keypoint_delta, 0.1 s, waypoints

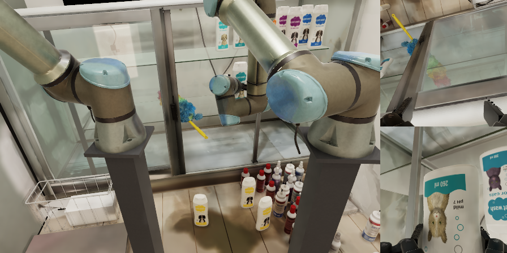R 218 394 1087, 41 34 84, -90 0 44, 64. L -245 -48 978, 5 89 45, -99 -1 13, 88. Camera 1048, -3 48 87, 100 6 0

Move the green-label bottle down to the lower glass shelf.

R555585620490501504509501495
